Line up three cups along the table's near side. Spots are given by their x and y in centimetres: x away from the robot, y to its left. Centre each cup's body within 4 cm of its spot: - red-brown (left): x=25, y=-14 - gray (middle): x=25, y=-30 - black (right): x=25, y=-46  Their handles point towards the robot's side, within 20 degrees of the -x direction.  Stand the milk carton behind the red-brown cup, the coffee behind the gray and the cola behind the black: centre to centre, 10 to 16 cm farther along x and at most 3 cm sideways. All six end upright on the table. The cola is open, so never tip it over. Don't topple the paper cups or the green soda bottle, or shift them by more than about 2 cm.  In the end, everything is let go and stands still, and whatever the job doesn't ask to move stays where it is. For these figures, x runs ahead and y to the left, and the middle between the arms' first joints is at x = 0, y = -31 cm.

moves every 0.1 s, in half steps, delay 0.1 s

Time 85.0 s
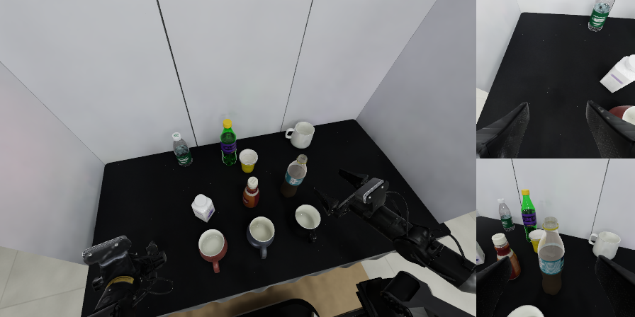C556 R565632320445524580582499557099 L437642276475574562593500537067

done
